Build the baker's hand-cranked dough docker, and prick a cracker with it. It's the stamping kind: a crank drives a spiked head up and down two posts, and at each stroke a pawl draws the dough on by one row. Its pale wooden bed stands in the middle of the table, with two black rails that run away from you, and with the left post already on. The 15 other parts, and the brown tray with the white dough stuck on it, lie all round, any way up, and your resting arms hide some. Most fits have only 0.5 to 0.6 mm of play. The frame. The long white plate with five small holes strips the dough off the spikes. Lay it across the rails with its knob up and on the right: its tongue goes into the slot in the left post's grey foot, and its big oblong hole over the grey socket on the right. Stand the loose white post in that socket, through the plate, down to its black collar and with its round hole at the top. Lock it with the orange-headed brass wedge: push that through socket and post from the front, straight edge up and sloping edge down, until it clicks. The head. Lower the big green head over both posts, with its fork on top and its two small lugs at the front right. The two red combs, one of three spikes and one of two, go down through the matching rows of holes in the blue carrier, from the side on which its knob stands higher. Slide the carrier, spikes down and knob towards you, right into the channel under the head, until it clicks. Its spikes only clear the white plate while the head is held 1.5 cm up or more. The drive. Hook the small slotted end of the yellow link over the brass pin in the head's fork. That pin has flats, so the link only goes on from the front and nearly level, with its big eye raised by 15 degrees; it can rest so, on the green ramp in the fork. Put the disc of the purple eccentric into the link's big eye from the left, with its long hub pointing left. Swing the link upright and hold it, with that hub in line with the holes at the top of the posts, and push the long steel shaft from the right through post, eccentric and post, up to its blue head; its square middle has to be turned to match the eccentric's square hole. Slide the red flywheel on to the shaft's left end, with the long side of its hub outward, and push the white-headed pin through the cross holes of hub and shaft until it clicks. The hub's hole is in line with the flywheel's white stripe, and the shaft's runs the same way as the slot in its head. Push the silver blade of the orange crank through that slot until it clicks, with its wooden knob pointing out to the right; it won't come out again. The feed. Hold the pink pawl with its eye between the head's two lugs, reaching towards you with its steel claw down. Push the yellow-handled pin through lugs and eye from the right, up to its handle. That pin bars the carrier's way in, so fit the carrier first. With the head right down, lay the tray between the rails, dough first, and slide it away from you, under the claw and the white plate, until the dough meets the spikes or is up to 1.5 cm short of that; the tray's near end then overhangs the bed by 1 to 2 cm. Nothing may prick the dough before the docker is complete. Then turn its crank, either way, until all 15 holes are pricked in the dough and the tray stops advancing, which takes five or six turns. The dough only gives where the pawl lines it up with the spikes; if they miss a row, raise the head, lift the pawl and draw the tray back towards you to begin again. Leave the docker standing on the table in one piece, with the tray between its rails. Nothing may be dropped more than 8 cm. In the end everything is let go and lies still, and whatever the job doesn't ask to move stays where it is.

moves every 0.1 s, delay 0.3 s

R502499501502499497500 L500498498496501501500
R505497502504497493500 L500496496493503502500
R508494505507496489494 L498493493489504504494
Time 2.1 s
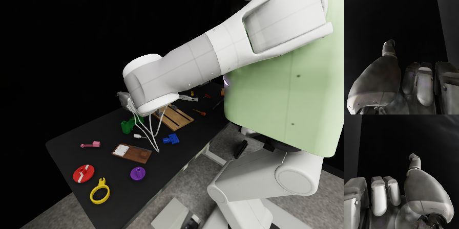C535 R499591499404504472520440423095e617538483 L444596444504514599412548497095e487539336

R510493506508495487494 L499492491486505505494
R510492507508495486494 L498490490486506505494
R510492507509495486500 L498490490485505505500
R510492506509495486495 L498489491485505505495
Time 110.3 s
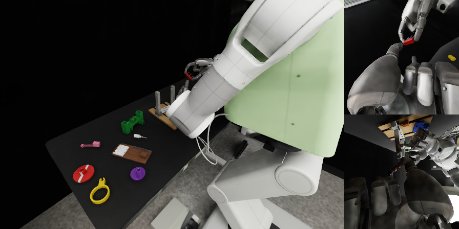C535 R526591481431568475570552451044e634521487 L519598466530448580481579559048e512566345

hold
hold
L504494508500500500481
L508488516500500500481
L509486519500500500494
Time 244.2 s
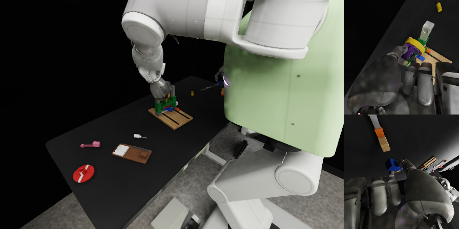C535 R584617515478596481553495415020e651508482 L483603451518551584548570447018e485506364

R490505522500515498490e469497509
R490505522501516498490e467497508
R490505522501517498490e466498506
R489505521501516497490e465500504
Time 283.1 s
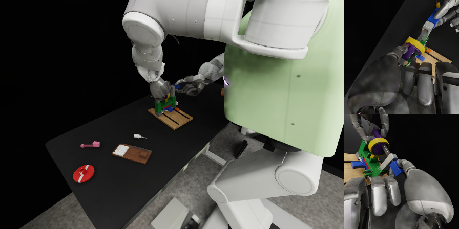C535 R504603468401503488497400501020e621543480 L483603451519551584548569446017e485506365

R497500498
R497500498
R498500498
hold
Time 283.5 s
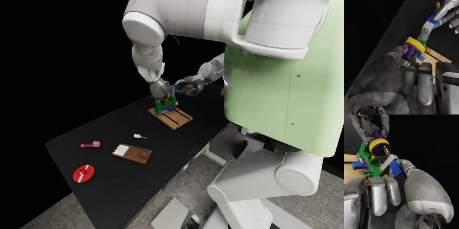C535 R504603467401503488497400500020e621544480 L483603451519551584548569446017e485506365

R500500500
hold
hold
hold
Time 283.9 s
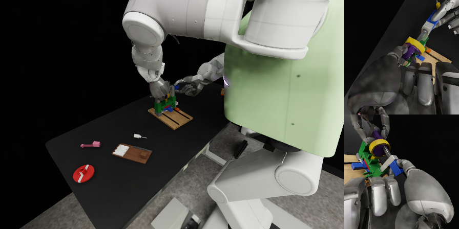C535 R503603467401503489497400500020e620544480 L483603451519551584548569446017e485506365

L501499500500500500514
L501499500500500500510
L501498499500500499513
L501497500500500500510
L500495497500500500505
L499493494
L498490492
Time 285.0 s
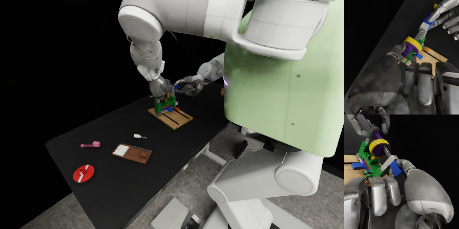C535 R503603467401503489497400500020e620544480 L484599448520552583549569446030e484502361

L494472473500506509500e500465477
L491471471500507510500e503463476
L491471470500508510500
L491471469501508510500
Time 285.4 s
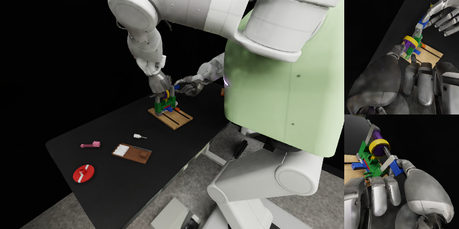C535 R503603467401503489497400500020e620544480 L484590440520553582543570444030e483494353

L492471470501508511500
L493477477500506508500e511472481
L494482483500504506500e511476489
L498490492500503504500
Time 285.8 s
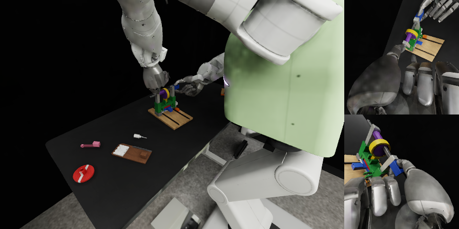C535 R503603467401503489497400500020e620544480 L481579426522557579524576439030e485480342

L499497499
hold
hold
L499500500e500501500
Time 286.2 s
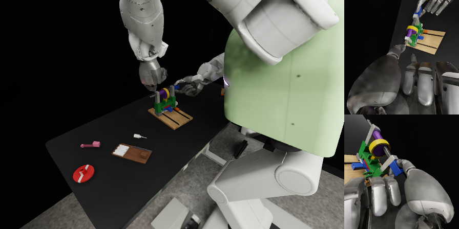C535 R503603467401503489497400500020e620544480 L479573420522559578515577438030e488473337

L495503500500502502500e499502501
L490507499500503504500e498504503
L485511498500504505500e497505504
L480514497500506507500e497507506
L477517496499508508500e496509507
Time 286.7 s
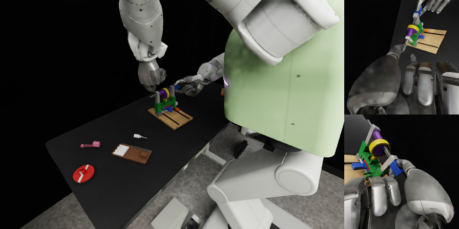C535 R503603467401503489497400500020e620544480 L477574420522559577512577437030e488473337

L475519494498510509500e495511508
L474522491497511510500e495512509
L472525489495513510500e495514510
L472527486494515510500e495515511
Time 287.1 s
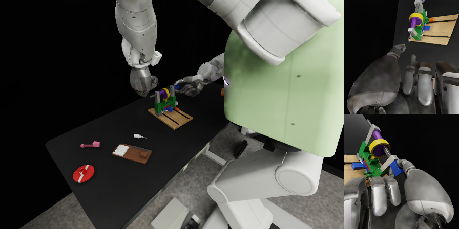C535 R503603467401503489497400500020e620544480 L468580418523563574496577436030e486477340

L472529482493516511500e495516511
L472531480492518511500e495518511
L474532476490519510500e496520511
L475532472487520509500e496520510
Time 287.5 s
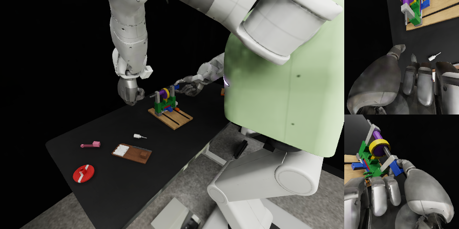C535 R503603467401503489497400500020e620544480 L455591413527572564470569434030e484483344

L475532469486521508500e497522510
L477531466485522507500e497522510
L478529464483522507500e498522509
L478527462481521506500e499523509
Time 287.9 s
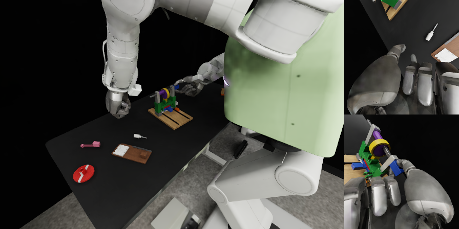C535 R503603467401503489497400500020e620544480 L443605401531586541440551438030e482491348

L478524460480521505500e500523508
L479521459480521504500e500522507
L480517460480519503500e501522506
L480513462480518503500e502521506
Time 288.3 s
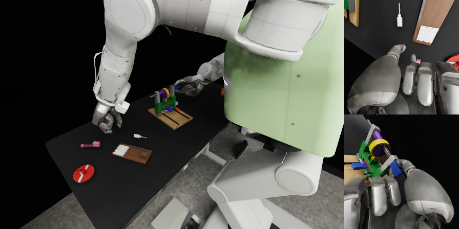C535 R503603467401503489497400500020e620544480 L433617385530595505417528452030e482501352

L481510464479517503500e502520505
L482506467480516503500e502519504
L483503470482514502500e503517503
L484501475483512502500e503516503
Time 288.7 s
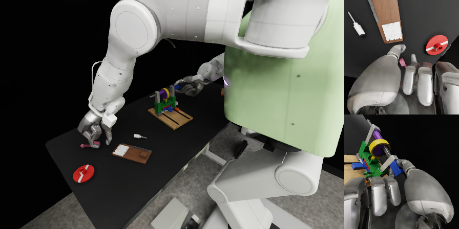C535 R503603467401503489497400500020e620544480 L424623367520592467404511473030e482510355

L486500479485511502500e503514502
L488498483487509502500e502512501
L490498488490507501500e502509501
L493499492493505501500e502507501
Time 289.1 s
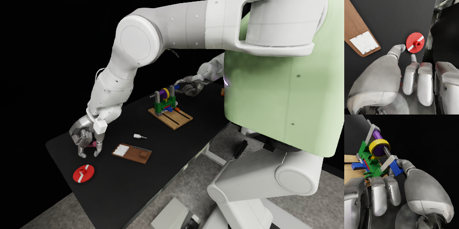C535 R503603467401503489497400500020e620544480 L416624355507580440400503491030e483517356

L497499495496502501500e501504501
L499499498e500501500
hold
hold
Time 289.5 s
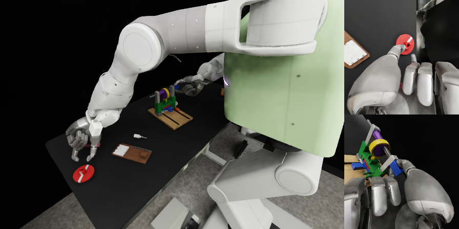C535 R503603467401503489497400500020e620544480 L412623350500571429400500501031e484521357

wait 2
L499505497500501500507
L499510495500501499507
L500512494499501499500
L500512494
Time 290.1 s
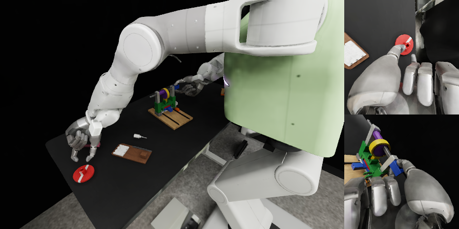C535 R503603467401503489497400500020e620544480 L412624349499570429400500501032e484521357

L501513494
L501513493
L501508496
L501505498e503505505
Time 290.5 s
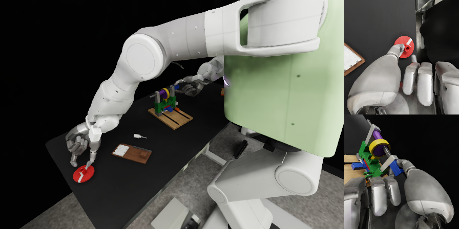C535 R503603467401503489497400500020e620544480 L412628347499570428400500502036e485527356

L499506498e504506505
L500505499
L501503498
L499502500501501500490
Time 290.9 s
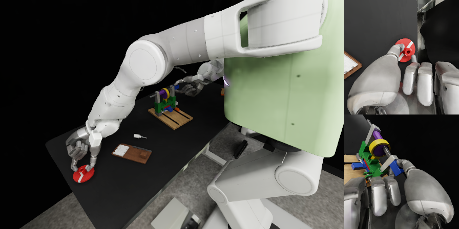C535 R503603467401503489497400500020e620544480 L412632345499570428400500502036e486530356

L500503501501501499490
L500503500500500500485
L500503500500500500490
L500502501500500500481
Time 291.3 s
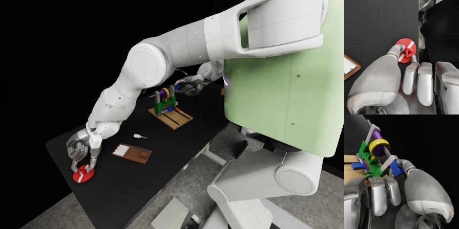C535 R503603467401503489497400500020e620544480 L412633344499570429400501503031e487532356

L501501501500500500484
L501501501500500499484
L501501501500500499484
hold
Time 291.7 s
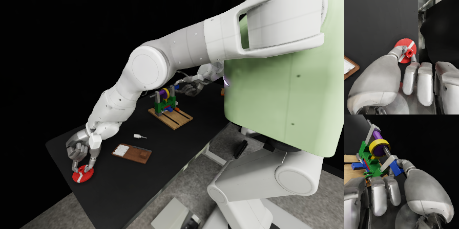C535 R503603467401503489497400500020e620544480 L411634344498570428400500503019e488534356

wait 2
L501489500
L501478500
L500463508503500499490e491451511
L505456514505501497490e493441512
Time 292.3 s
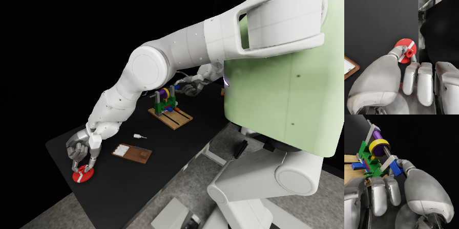C535 R503603467401503489497400500020e620544480 L412633344499570428400501503019e487531356

L509456524508503495490
L513462530511503493490
L514464532512502492490
L516466532512502492490
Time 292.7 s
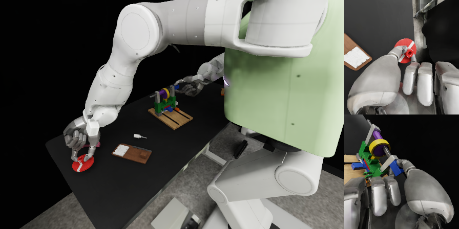C535 R503603467401503489497400500020e620544480 L415618348501573432400506504019e484511359

L513473526509502493490
L509480520507502495490
L505490510504501498490
L500497502
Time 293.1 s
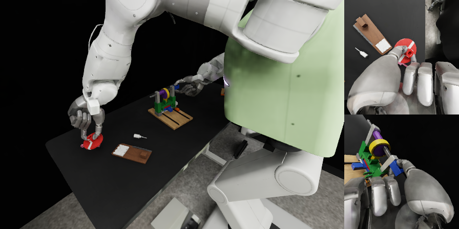C535 R503603467401503489497400500020e620544480 L422604362509583445402517510019e484492357

hold
hold
hold
hold
